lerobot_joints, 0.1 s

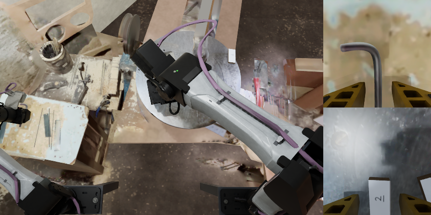R joints 45 107 90 -60 8 32, 301 -11 15, 25 6 -97, 20 -98 -1, 43. L joints 49 163 95 -14 12 57, 321 604 -350, 26 -3 -97, -15 -99 -1, 29. Camera 81 7 627, 27 -1 -96, 1 -100 1
{"right_j1.pos": 44.9, "right_j2.pos": 107.1, "right_j3.pos": 90.3, "right_j4.pos": -60.1, "right_j5.pos": 8.0, "right_j6.pos": 32.3, "right_grip.pos": 45, "left_j1.pos": 49.4, "left_j2.pos": 163.0, "left_j3.pos": 95.0, "left_j4.pos": -13.7, "left_j5.pos": 12.2, "left_j6.pos": 57.4, "left_grip.pos": 30}

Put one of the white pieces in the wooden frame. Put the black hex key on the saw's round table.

{"right_j1.pos": 44.9, "right_j2.pos": 107.1, "right_j3.pos": 90.3, "right_j4.pos": -60.1, "right_j5.pos": 8.0, "right_j6.pos": 32.3, "right_grip.pos": 39, "left_j1.pos": 49.4, "left_j2.pos": 163.0, "left_j3.pos": 95.0, "left_j4.pos": -13.7, "left_j5.pos": 12.2, "left_j6.pos": 57.4, "left_grip.pos": 26}
